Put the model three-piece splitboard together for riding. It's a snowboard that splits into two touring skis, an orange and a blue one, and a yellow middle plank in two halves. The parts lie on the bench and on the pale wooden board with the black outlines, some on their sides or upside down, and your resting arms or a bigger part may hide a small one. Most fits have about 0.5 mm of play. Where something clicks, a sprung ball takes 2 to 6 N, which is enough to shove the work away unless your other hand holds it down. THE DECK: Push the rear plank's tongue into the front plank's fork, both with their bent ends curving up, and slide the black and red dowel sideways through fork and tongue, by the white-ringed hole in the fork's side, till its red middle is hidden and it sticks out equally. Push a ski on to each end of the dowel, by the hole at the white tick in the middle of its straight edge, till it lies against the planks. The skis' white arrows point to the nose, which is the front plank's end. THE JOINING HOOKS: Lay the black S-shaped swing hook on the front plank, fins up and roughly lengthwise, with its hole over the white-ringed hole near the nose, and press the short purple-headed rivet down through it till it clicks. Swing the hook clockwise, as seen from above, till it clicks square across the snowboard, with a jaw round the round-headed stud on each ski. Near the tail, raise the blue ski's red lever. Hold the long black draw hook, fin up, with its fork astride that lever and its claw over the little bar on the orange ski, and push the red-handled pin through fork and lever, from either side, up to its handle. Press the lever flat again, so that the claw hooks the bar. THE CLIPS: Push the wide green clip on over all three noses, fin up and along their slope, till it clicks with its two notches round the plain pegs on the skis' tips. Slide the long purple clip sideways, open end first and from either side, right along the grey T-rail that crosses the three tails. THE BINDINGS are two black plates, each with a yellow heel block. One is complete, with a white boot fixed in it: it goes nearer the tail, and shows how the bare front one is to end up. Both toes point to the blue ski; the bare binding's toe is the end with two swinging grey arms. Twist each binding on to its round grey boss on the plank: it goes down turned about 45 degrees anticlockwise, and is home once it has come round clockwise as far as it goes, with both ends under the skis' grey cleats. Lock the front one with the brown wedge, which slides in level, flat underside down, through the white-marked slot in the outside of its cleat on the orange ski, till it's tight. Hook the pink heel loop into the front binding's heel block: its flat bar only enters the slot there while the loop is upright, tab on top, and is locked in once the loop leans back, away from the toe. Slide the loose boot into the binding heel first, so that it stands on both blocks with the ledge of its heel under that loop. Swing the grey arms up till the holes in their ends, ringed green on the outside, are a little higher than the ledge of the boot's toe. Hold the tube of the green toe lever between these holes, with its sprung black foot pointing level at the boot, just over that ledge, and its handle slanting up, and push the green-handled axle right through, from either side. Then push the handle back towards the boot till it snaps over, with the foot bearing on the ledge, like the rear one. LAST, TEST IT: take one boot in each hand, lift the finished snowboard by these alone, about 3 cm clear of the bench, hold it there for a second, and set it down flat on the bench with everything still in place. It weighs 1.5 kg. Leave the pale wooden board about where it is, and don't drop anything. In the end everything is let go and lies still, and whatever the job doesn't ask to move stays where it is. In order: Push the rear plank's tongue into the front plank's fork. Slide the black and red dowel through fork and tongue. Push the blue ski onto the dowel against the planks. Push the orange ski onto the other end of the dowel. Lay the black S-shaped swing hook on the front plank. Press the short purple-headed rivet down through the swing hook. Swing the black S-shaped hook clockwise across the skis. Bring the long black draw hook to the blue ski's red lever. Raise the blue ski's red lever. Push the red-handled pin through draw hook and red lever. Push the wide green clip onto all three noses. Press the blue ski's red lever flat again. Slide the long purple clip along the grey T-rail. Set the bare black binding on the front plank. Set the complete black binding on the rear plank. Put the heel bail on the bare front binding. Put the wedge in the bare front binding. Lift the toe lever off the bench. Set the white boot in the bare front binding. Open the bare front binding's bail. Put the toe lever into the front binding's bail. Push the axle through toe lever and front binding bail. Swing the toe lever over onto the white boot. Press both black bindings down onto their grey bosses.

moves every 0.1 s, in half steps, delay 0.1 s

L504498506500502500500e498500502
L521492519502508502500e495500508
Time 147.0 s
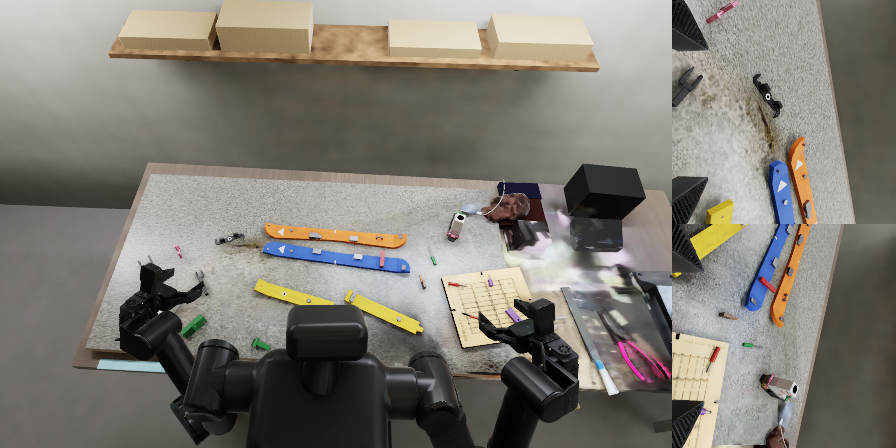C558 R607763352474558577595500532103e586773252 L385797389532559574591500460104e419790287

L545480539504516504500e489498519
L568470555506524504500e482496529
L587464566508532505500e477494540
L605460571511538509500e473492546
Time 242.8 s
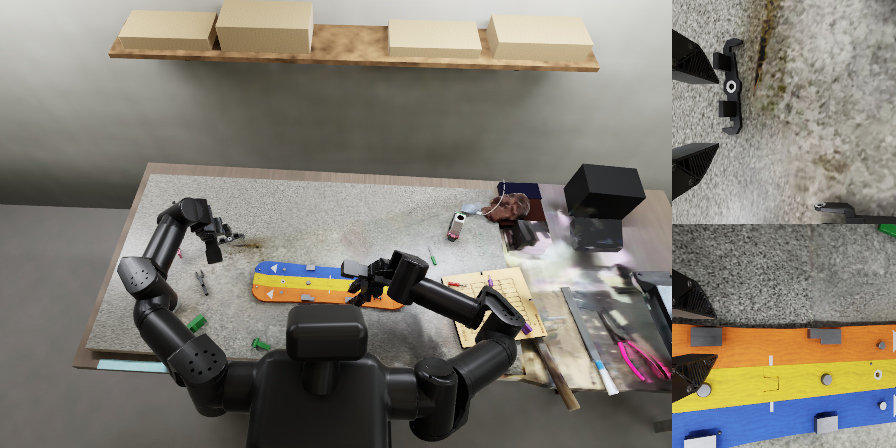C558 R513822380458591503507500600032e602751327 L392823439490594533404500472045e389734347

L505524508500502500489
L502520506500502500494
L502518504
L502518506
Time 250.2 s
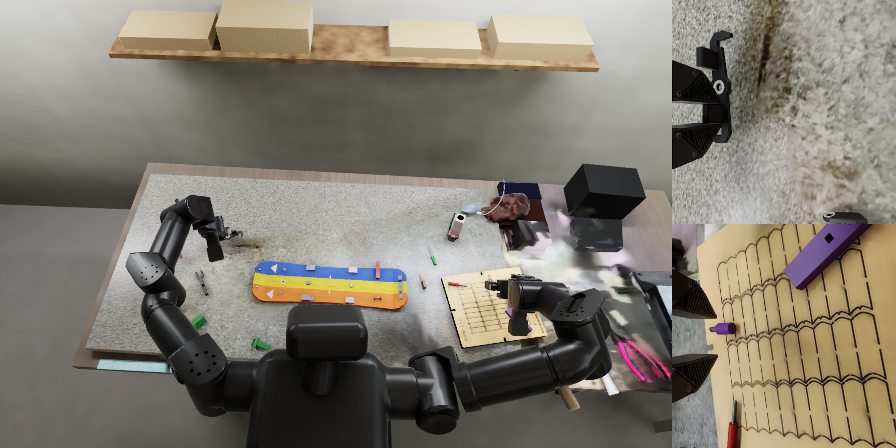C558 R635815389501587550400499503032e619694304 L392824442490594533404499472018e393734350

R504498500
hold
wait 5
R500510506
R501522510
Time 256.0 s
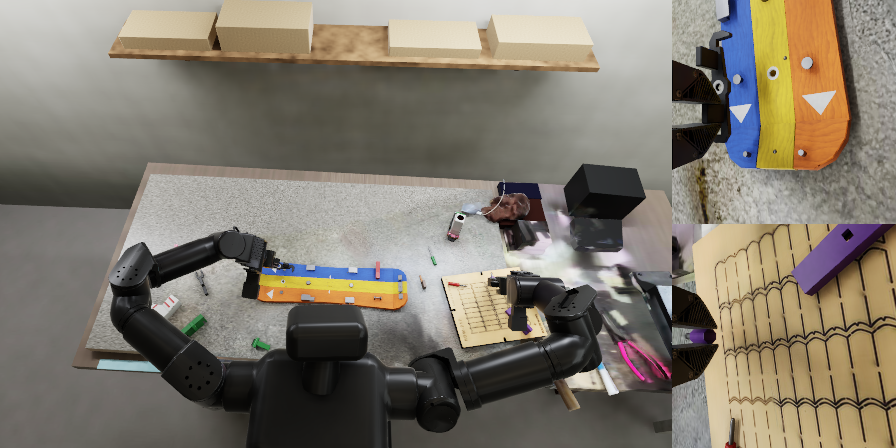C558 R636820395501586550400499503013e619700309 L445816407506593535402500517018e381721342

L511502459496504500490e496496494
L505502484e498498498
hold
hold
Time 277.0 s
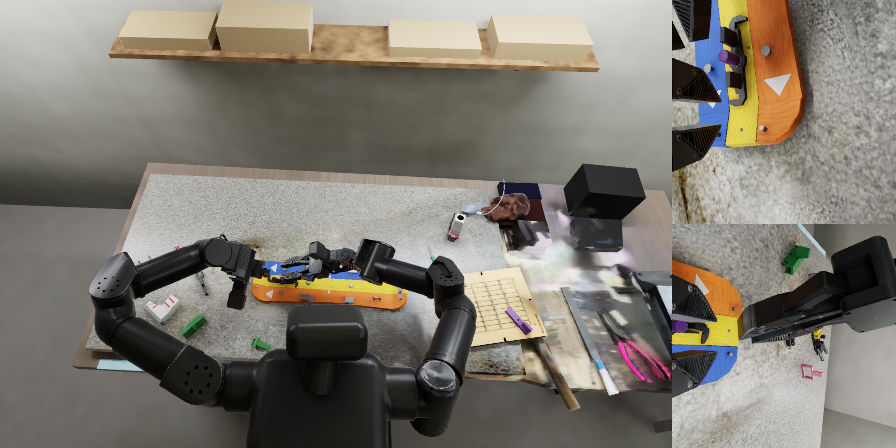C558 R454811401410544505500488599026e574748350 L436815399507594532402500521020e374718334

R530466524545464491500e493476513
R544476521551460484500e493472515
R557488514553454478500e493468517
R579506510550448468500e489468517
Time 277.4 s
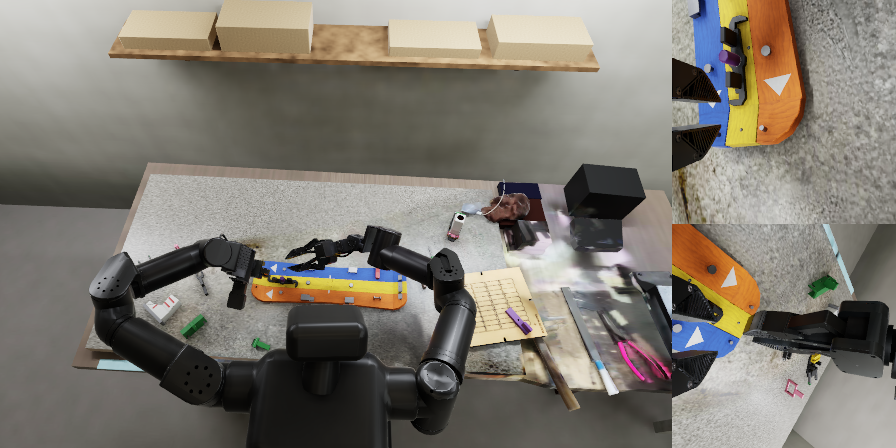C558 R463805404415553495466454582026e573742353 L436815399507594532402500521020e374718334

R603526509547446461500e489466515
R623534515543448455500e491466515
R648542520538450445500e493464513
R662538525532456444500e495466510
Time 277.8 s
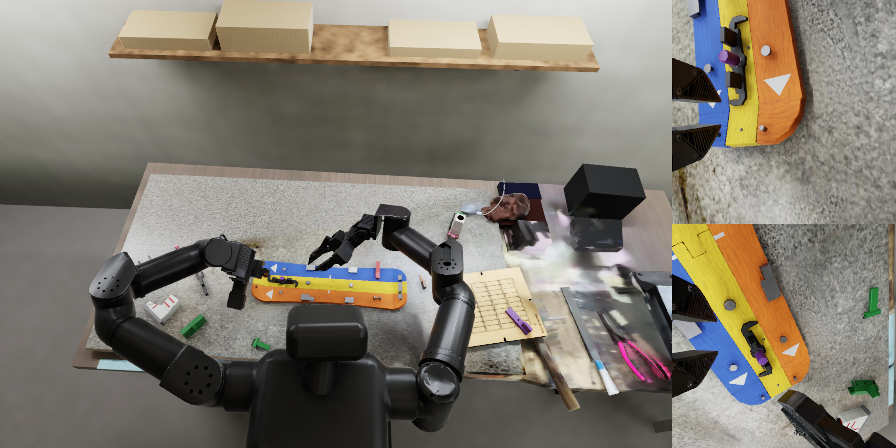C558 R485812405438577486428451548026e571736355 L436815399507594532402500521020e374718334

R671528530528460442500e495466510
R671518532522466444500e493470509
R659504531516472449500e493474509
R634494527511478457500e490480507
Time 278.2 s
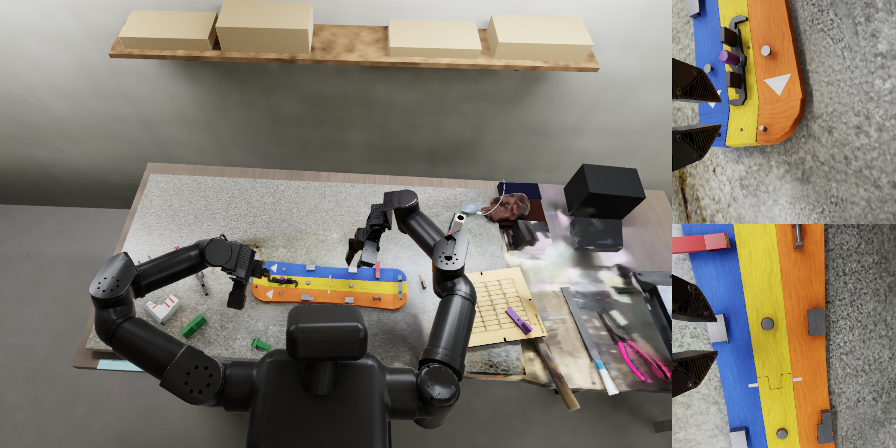C558 R520818410479597490403480517026e570730357 L436815399507594532402500521020e374718334

R602490519506484468500e492486505
R559492514505492480500e494492502
R521496507501498492500e500496500
R504498502
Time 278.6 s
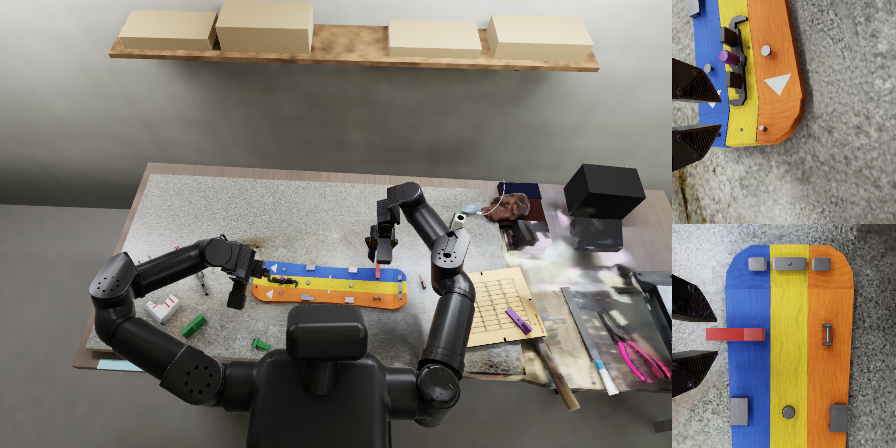C558 R538817413499600493400500507026e569728358 L436815399507594532402500521020e374718334

hold
hold
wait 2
L504500500498482498500
L506502500494466496500
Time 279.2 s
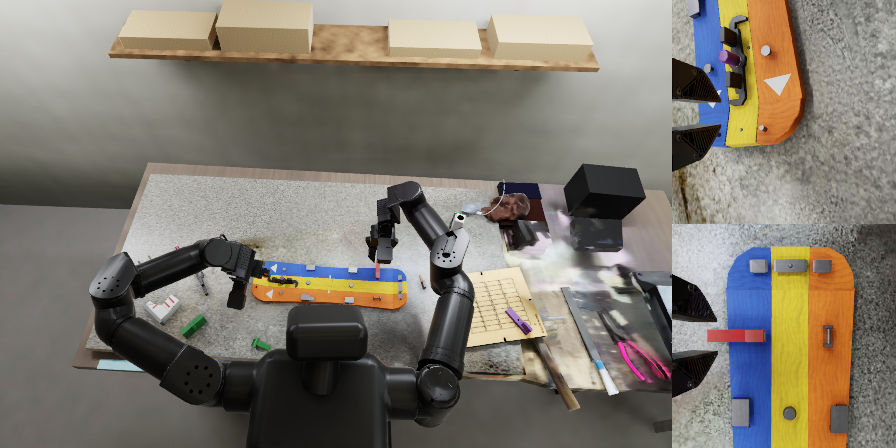C558 R538817413500600493400500507026e568728358 L436815399506594532402500518020e374718334

L510504497492464495500
L512504499492464495500
L512504499492464495500
L514504497492464495500
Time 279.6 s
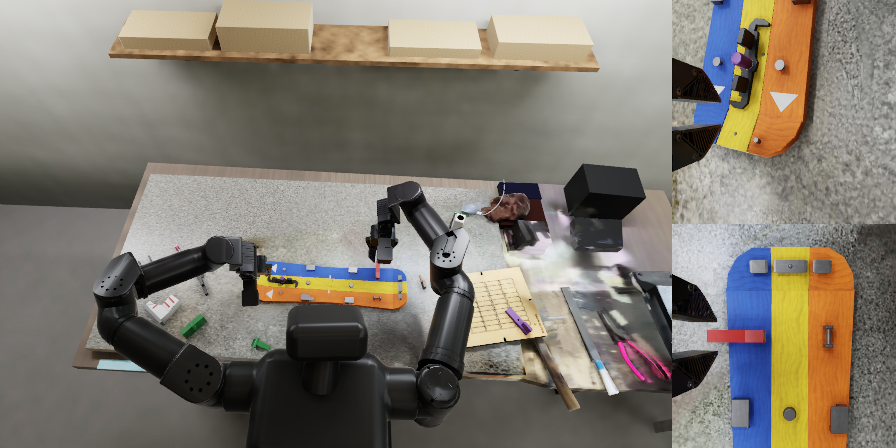C558 R538817413500600493400500507026e568728358 L438815399501596527401505486020e375720335

L514504497494464496500
L514504497494464496500
L514504495492464495500
L514504497492464495500
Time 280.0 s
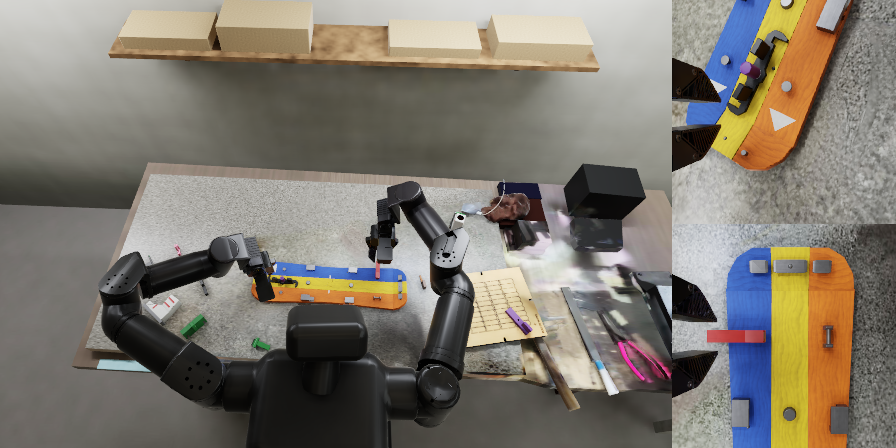C558 R538817413500600493400500507026e568728358 L439816399497598522409506459020e377722337

L514504499492464495500
L516504497492464495500
L514502497492464495500
L516502497492464495500
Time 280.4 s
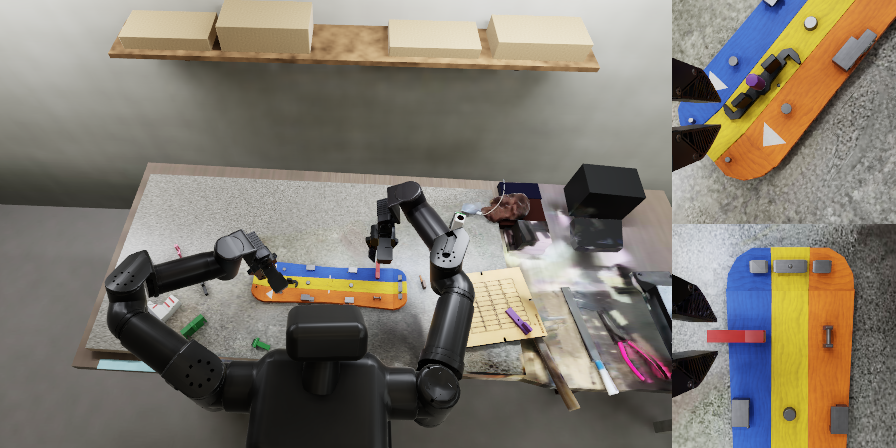C558 R538817413500600493400500507026e568728358 L440816399496599516422507438020e378724339

L514502499494464494500
L516504497494464494500
L512502497496480496500
L512504497496482498500
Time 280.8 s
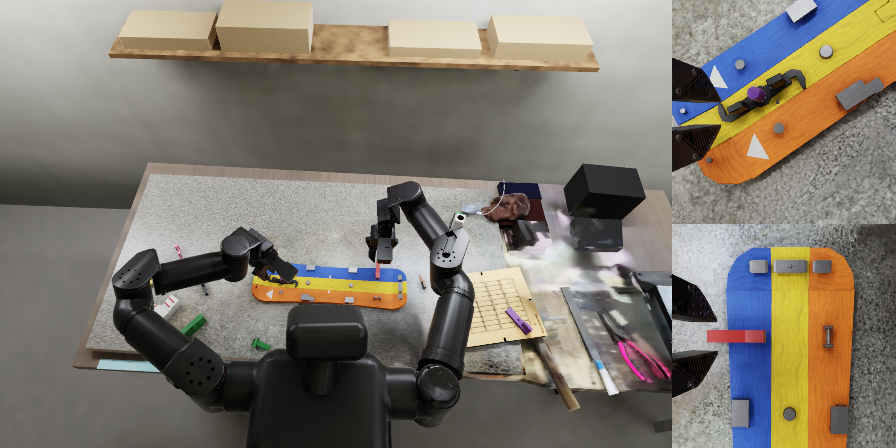C558 R538817413500600493400500507026e568728358 L442817398496599510441506419020e381726341

L510504497494472496500
L514504497494478496500
L512504501496478496500
L510506501494474496500
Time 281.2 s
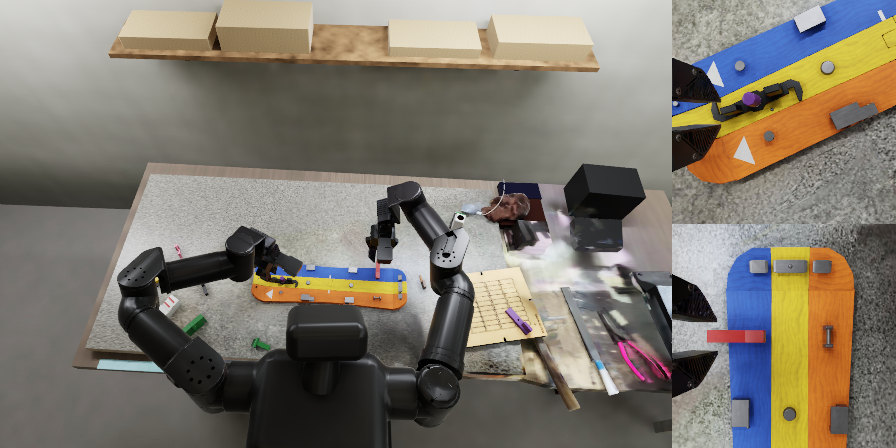C558 R538817413500600493400500507026e568728358 L443818398497600506456503410020e383727343

L510504501496478496500
L512504501496476496500
L512506499496472496500
L512504501496478496500
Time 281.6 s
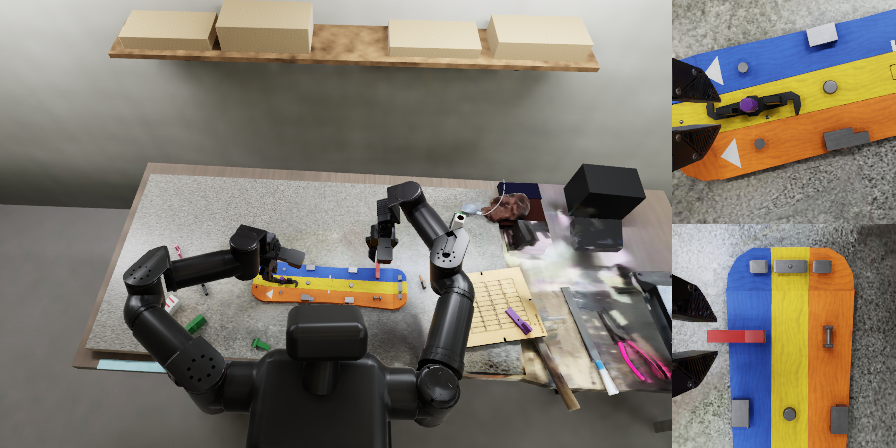C558 R538817413500600493400500507026e568728358 L445819398498600501476501403020e386730345

L510502499498490496500
L506500502
hold
hold
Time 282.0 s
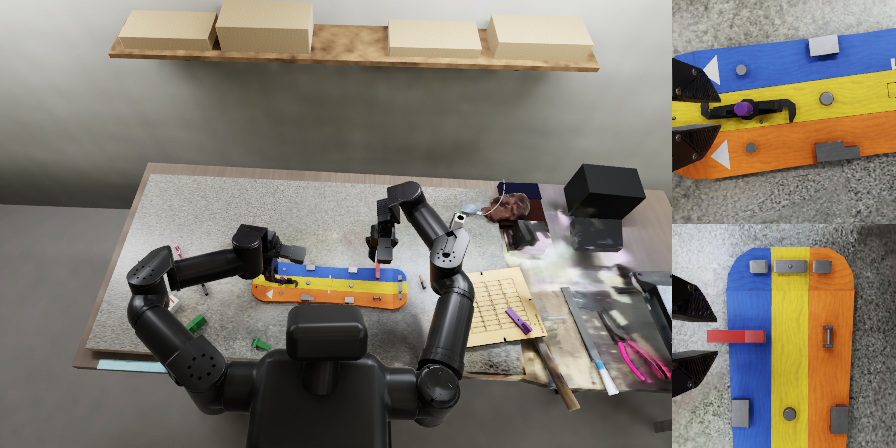C558 R538817413500600493400500507026e568728358 L446819398500600500481500402020e387731346

hold
L502510502
L500518502500504500500
L500524500
L500526500
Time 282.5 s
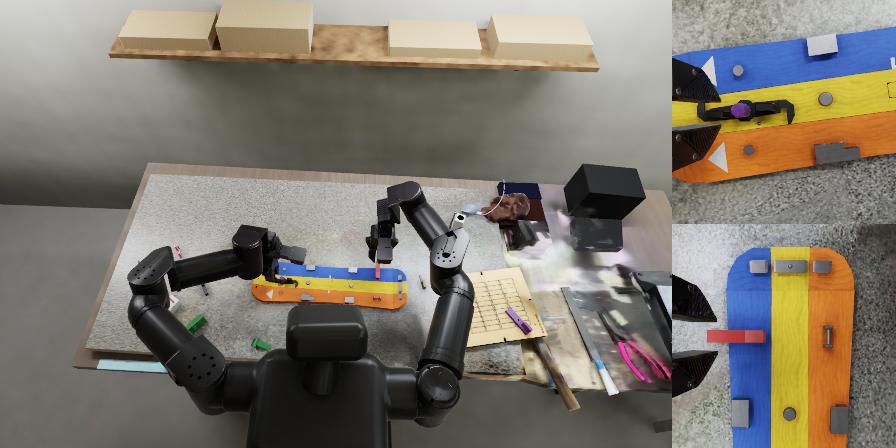C558 R538817413500600493400500507026e568728358 L446822398500600500479500402020e387732346

L500526498
L500526498
L500520498
L500514498
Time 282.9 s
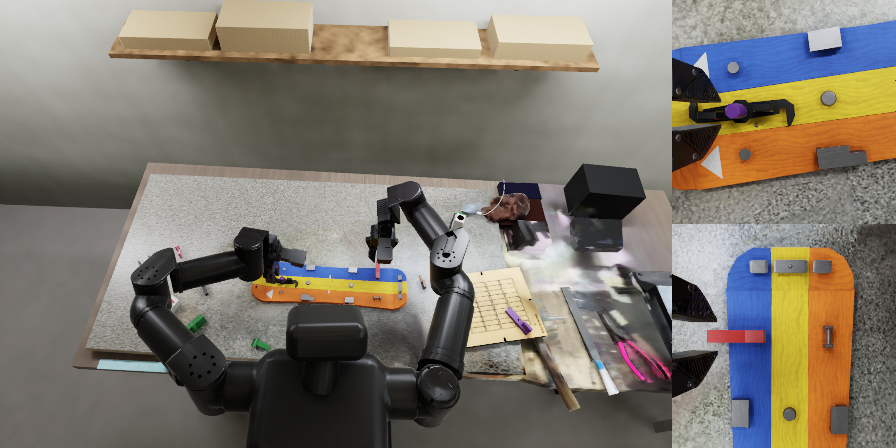C558 R538817413500600493400500507026e568728358 L446825398500600500479500402020e388733346

L500508500500500502479
L500504500500500502479
L502502500500500500487
L500502500500500500493
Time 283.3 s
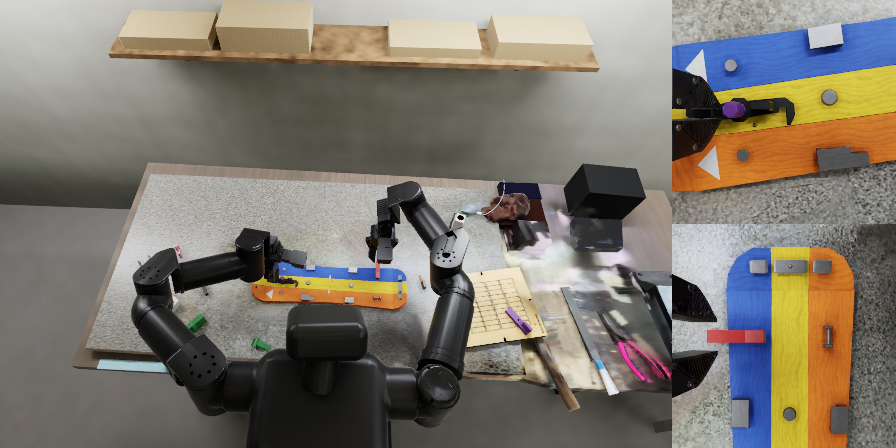C558 R538817413500600493400500507026e568728358 L446827398500600500480500402008e388734346

L500502500500500500493
L500502500500500500493
L500502500500506500493
L500502502500510500493
L500502504500524500493
L501502508500534500493
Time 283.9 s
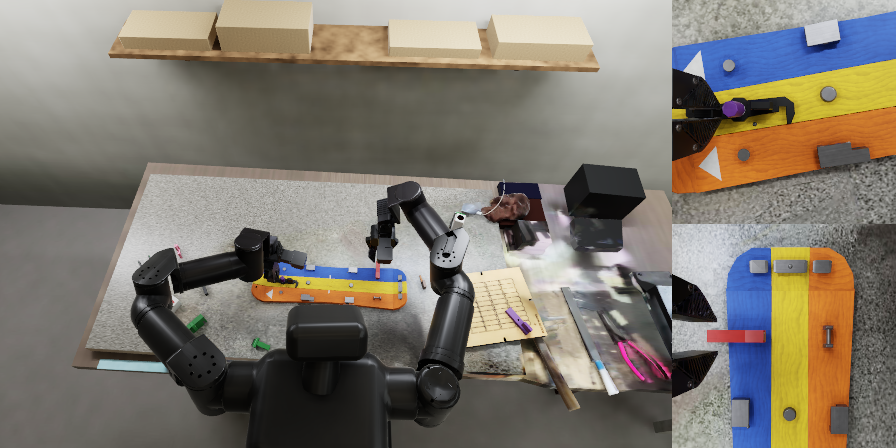C558 R538817413500600493400500507026e568728358 L446827399500600500474500404008e388734346

L499502508498538502493
L499502508498538502493
L501500508500538502493
L501500508500538500493
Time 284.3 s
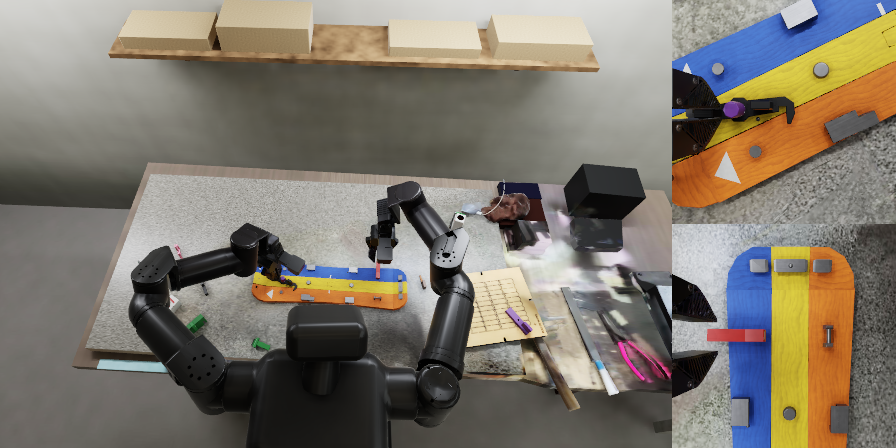C558 R538817413500600493400500507026e568728358 L447827401500600500448500414008e387731346

L502500506498540500493
L503500508500540502493
L503502508500538502493
L504502506500538502493
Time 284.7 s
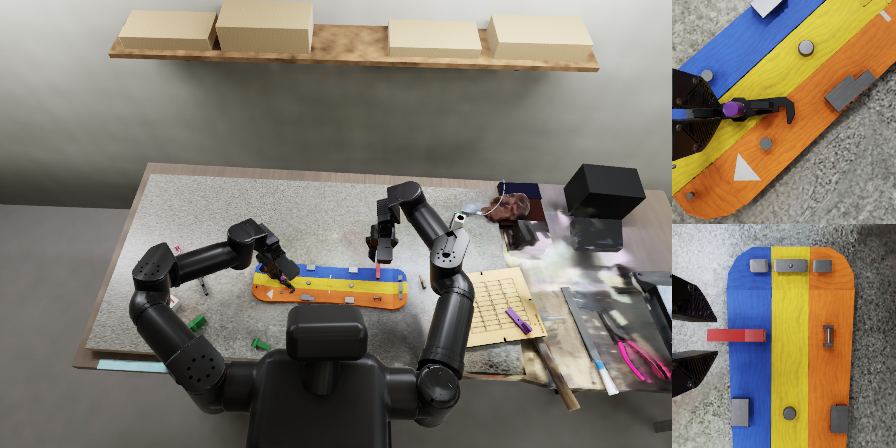C558 R538817413500600493400500507026e568728358 L448827402500600500424500435008e389730348

L504500506500538502492
L504500506498538500492
L507502508498538500492
L507502508500538502492
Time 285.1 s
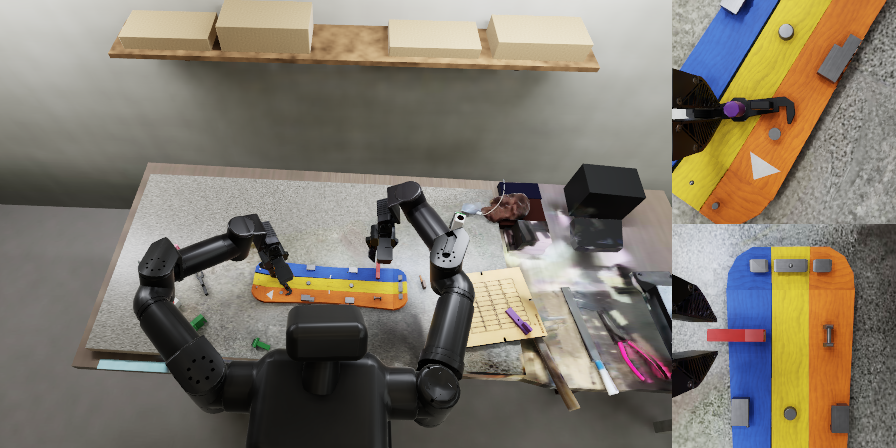C558 R538817413500600493400500507026e568728358 L449827403500600499410500456008e392729350

L507502508502540502492
L506500506500540500492
L506500504500532502492
L504500504500526502492
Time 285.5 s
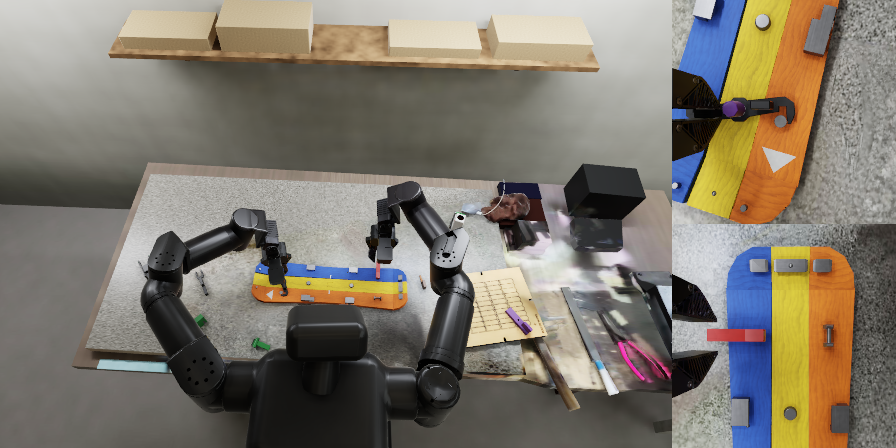C558 R538817413500600493400500507026e568728358 L451827404500600500402500482008e396728354

L504502502500522500492
L504502504500520500492
L504500502500520502492
L504500502500520502492
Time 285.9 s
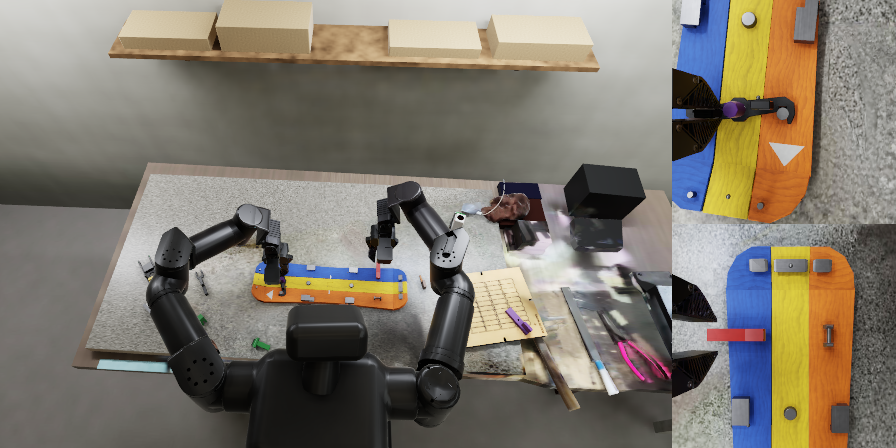C558 R538817413500600493400500507026e568728358 L452827404500600500400500500008e400727356

L504500502500516502492
L502500502500514502492
L502502500500510500492
hold
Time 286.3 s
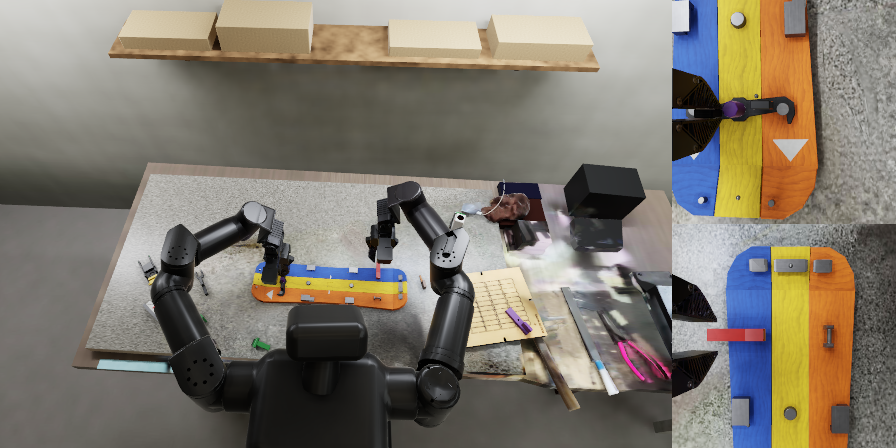C558 R538817413500600493400500507026e568728358 L453827404500600500400500509008e402726358

L498500500500500502514
L498500500500496502513
L498490500500496502511
L496480500500500500505
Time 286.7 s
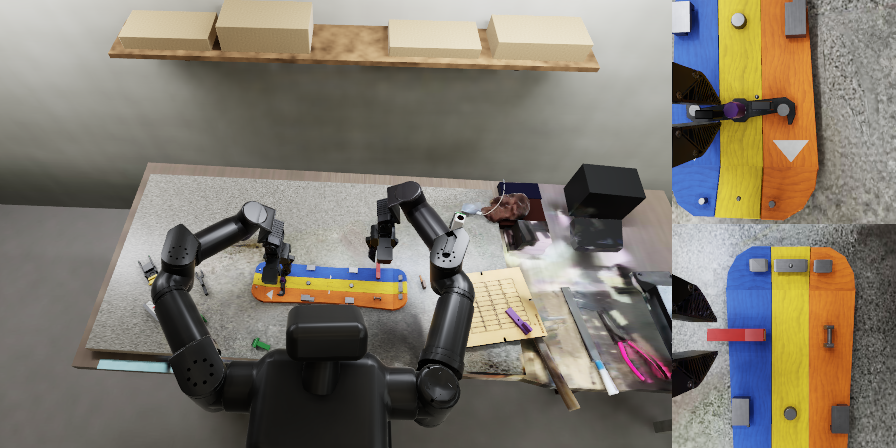C558 R538817413500600493400500507026e568728358 L453826404500600499400500508017e403726358

L494474504
L496472504
L498472504
L496472504
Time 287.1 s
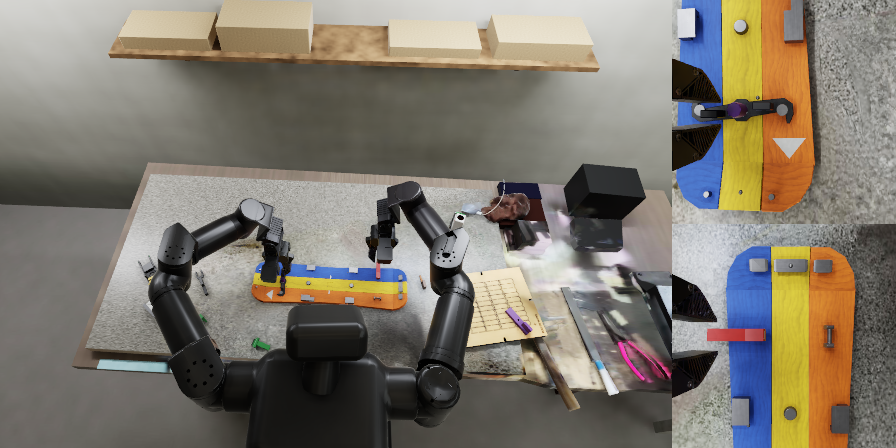C558 R538817413500600493400500507026e568728358 L453822404500600499400500508020e401724357

L496480504
L496490504
L498496502
L498496502
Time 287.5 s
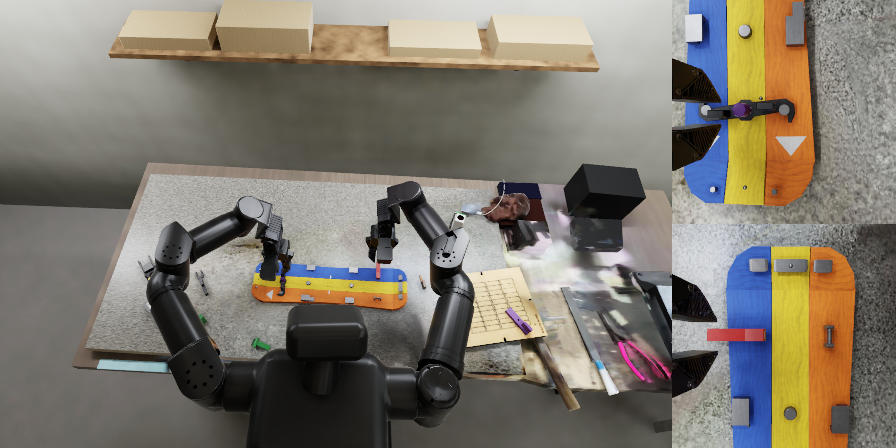C558 R538817413500600493400500507026e568728358 L453820404500600499400500508020e400723357

L496496502
L496496502
L496498502
L498498502
L498498504
L498498504
L498498502
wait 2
L498498502
L498498502
L494496502500496500500e496498498
L482496499498486498500e483498491
L464494497493472492500e469496482
L443494494487458489500e454496471
L426490497485446485500e443496462
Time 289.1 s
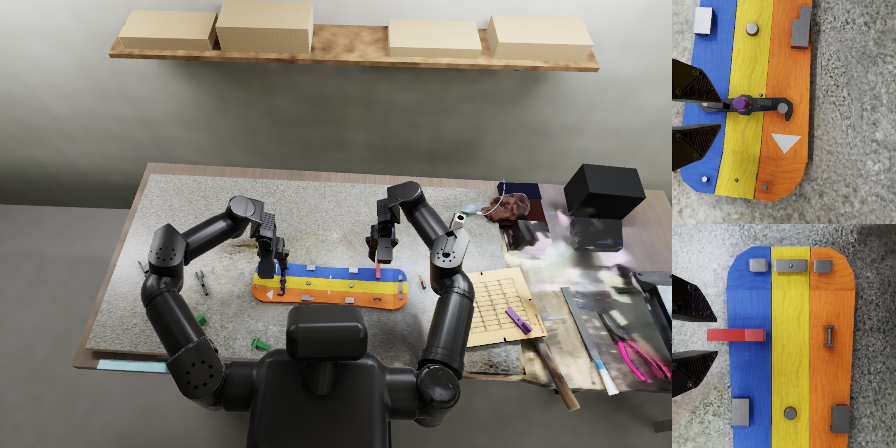C558 R538817413500600493400500507026e568728358 L449818404505600496400505494020e396723354

L412486498483436483500e434496451
L399484495481428481500e430496441
L391482494480422479500e427496431
L383480492480418477500e428496423
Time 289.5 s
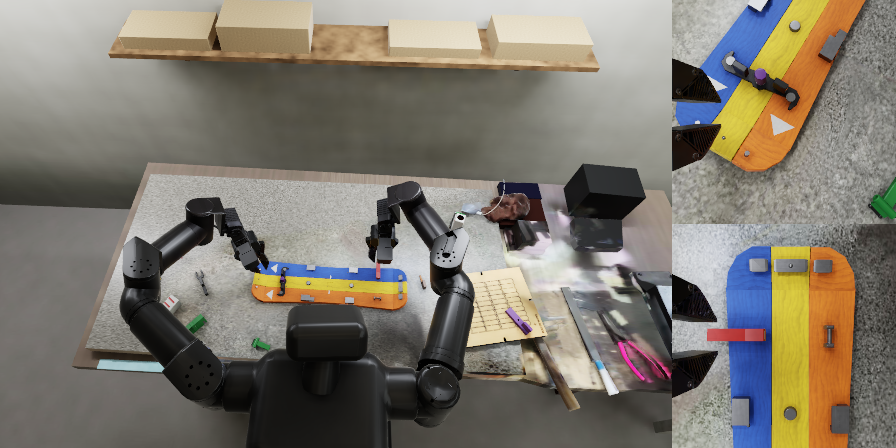C558 R538817413500600493400500507026e568728358 L434815403523597489415515449020e384722344

L379476489480418475500e434498416
L377476487478418475500e440500414
L376478483480420473500e448500413
L384480476482426473500e456500415
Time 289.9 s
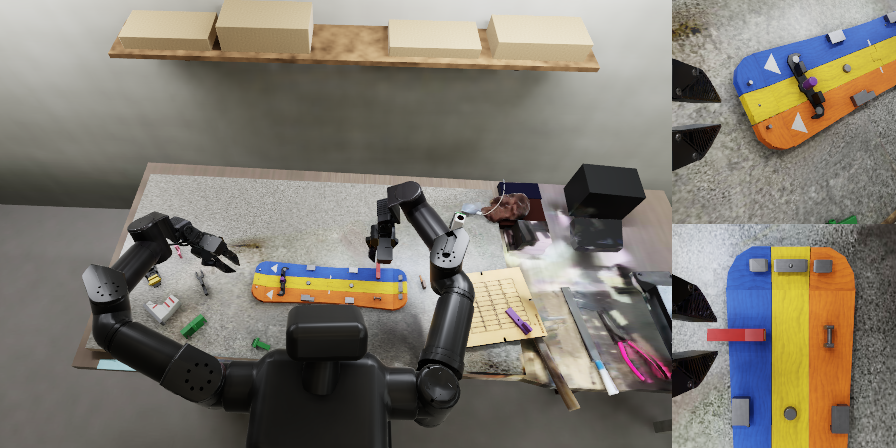C558 R538817413500600493400500507026e568728358 L409809400549587497468515406020e370721326

L390482474484432475500e464502418
L404484475486442477500e473504428
L420488474488452479500e480504439
L440494478491464485500e487502455
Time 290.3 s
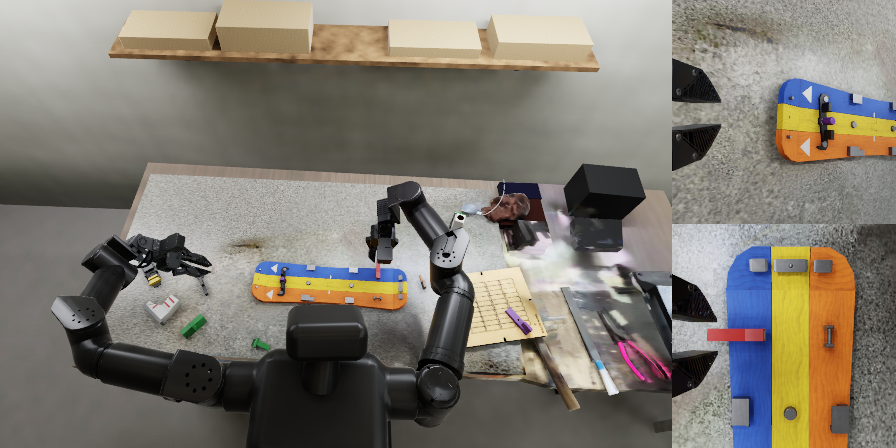C558 R538817413500600493400500507026e568728358 L392805397561578511508508401020e365722314

L463498485495480492500e492500472
L485500491498492496500e497500488
L496500498
hold
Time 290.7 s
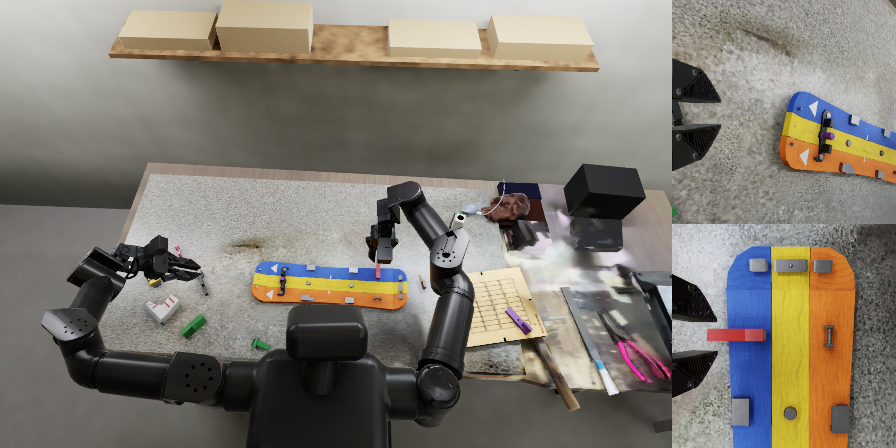C558 R538817413500600493400500507026e568728358 L386804394564575517521504402020e363722308

hold
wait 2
L492520499498492496500e500504502
L472560496495472490500e502514506
L443598486491456491500e505522508
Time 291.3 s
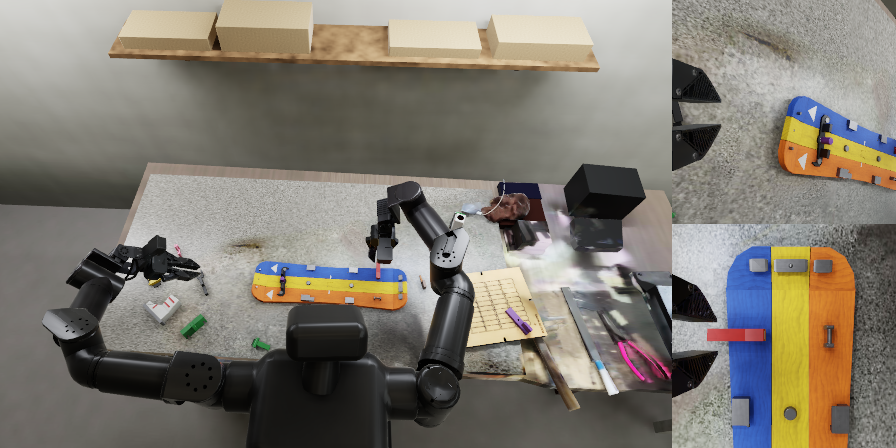C558 R538817413500600493400500507026e568728358 L384807396565572524530504405020e363723309

L440594474488464495500e505520508
L469552480492484501500e502512506
L496518494
L502504498
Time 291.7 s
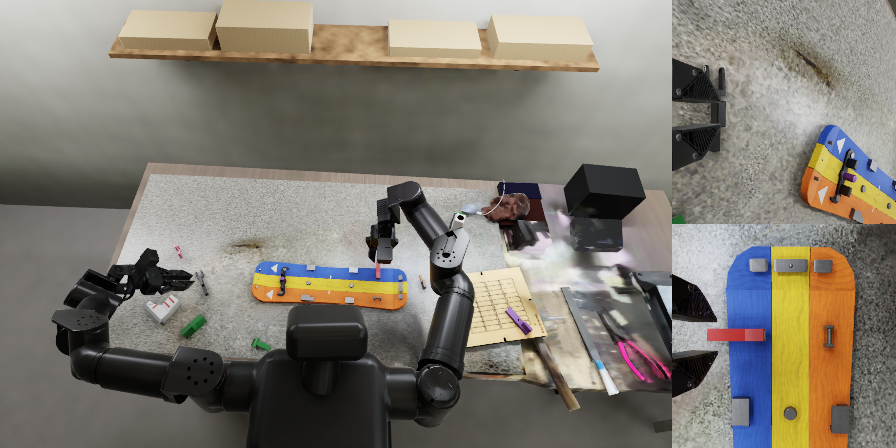C558 R538817413500600493400500507026e568728358 L377819393562572530545498411020e364726310

hold
hold
L506508504500500500517
L515514507500502500517
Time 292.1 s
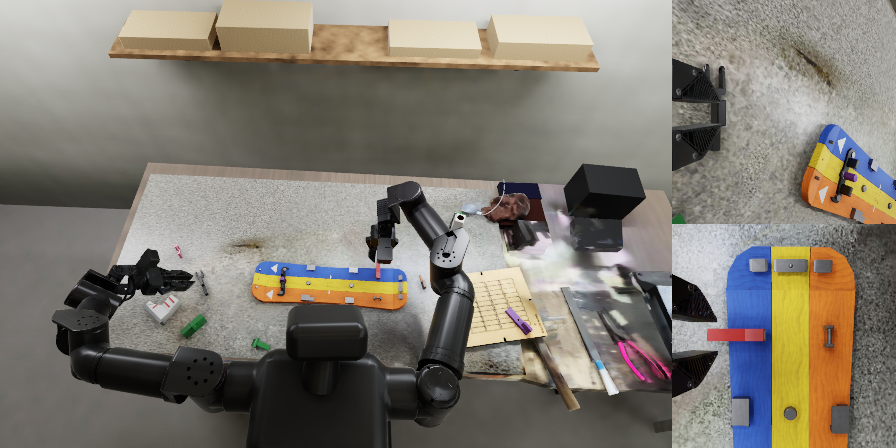C558 R538817413500600493400500507026e568728358 L377819393562572530545498411022e364726310

L519520509498502500522
L517522507498502500514
L516522505500500500508
L514520505
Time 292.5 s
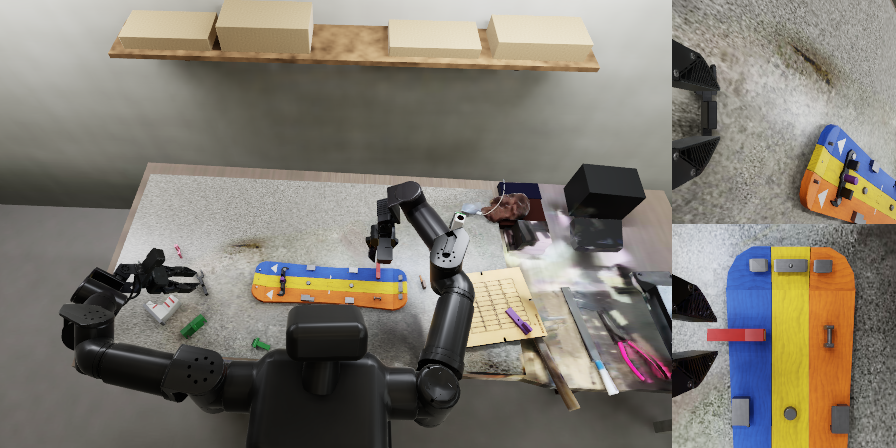C558 R538817413500600493400500507026e568728358 L380822395562572530545499411043e365727313

L512514501
L512512501
L510514503
L512516503
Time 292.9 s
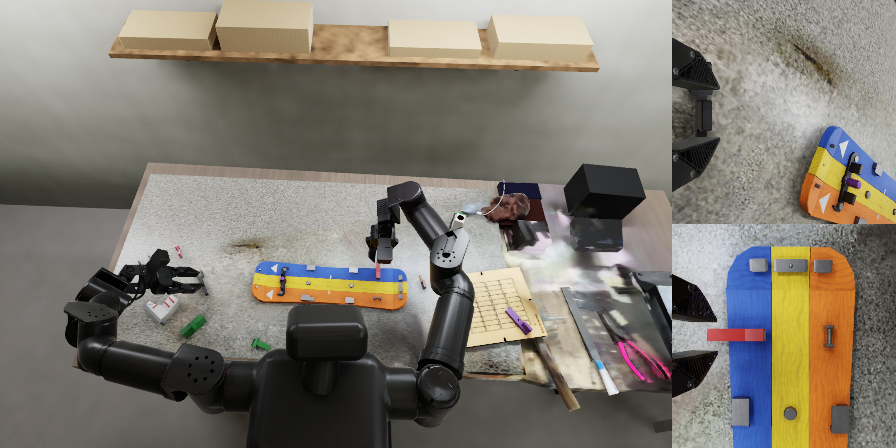C558 R538817413500600493400500507026e568728358 L382825396562572530545499411044e365728315

L508512501
L504508500
L504506500
L504506500500500500460
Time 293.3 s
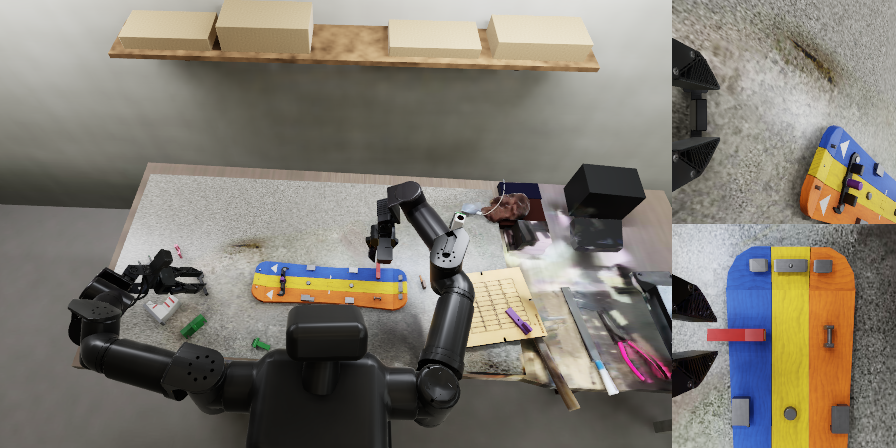C558 R538817413500600493400500507026e568728358 L383826397562572530545499411044e366728316

L502504498498502500460
L502502498498500500465
L500502500500500500471
L500502498500500500471
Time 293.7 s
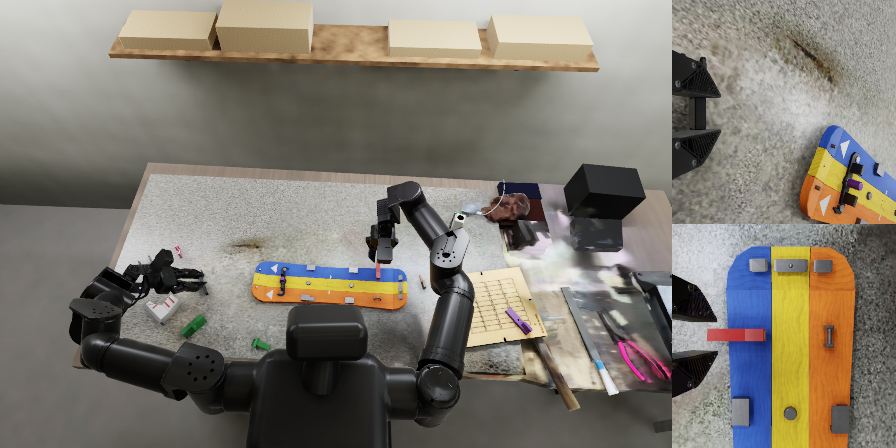C558 R538817413500600493400500507026e568728358 L384827397563572530545498411030e366729316

L500502498500500500471
L500490498
L500478498
L498480502
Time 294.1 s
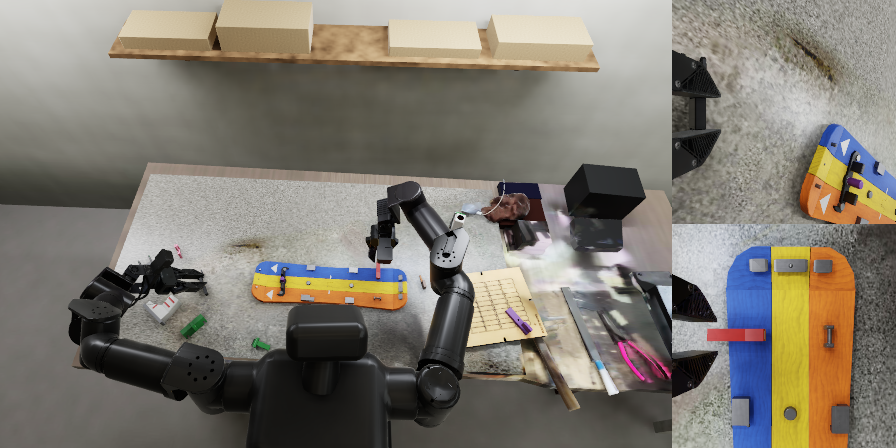C558 R538817413500600493400500507026e568728358 L384826396562572529544498410030e366728316

L500474506
L500472502
L498476504
L498488504
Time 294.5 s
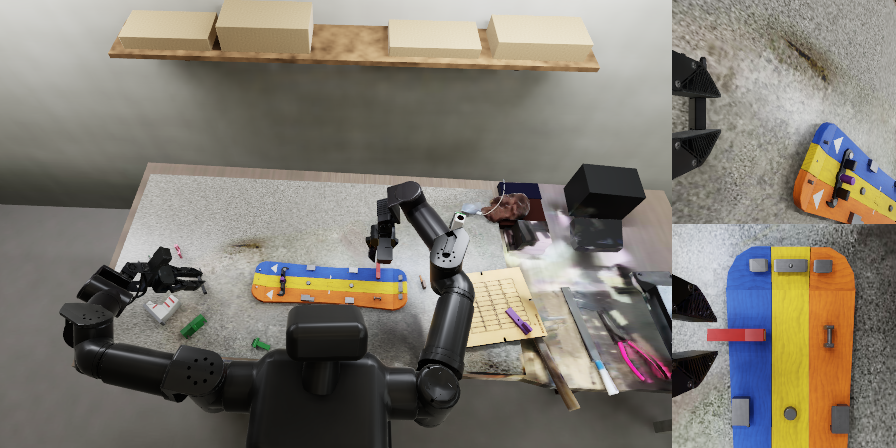C558 R538817413500600493400500507026e568728358 L384822396562572529544498410030e365726313

hold
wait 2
R500510500
R502520498
R502528494
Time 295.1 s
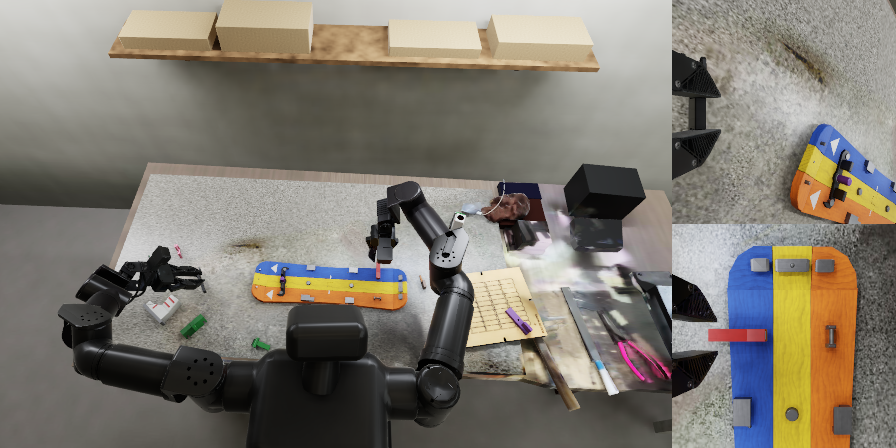C558 R538818413500600493400500506026e568728358 L384821397563572530545498411030e364726312

R502528494
R502528496
R502528498
R500528496
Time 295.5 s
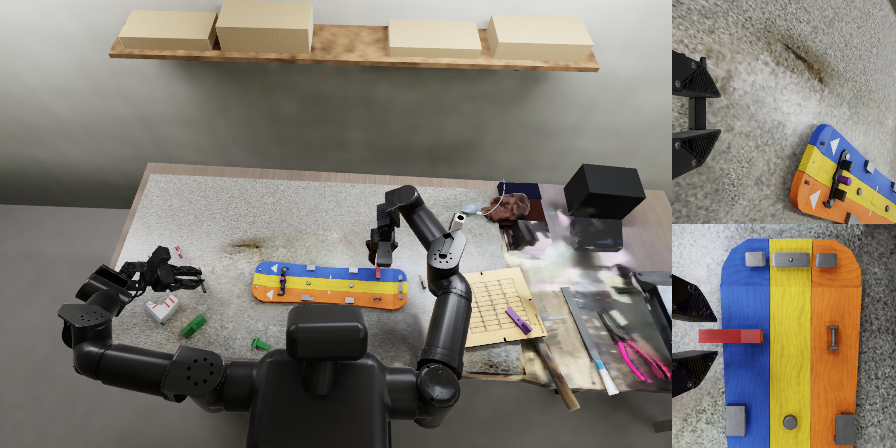C558 R538823413500600493400500507026e567730358 L384821397563572530545498411030e364726312

R500528494
R500522496
R502514496
R500508496500500500473
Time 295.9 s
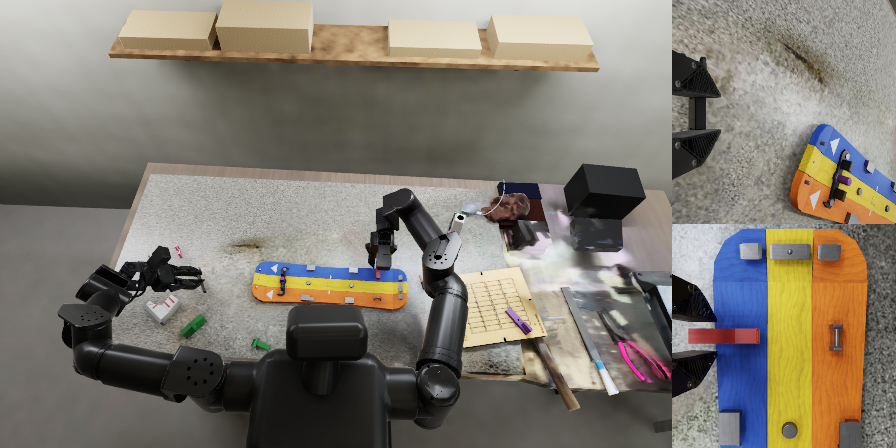C558 R538827413500600493400500507026e565732358 L384821397563572530545498411030e364726312

R502504498500500500473
R502502498500500500482
R500502498500500500486
R500502498500500500486
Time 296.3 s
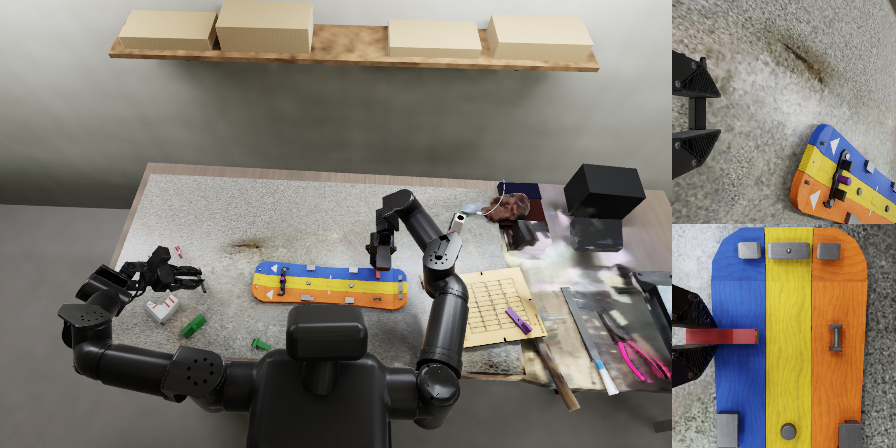C558 R538827412500600493400500506014e566732357 L384821397563572530545498411030e364726312

R500502498500500500486
R500496498514500499490
R500490498528500498490
R500484496536500499490e631496447
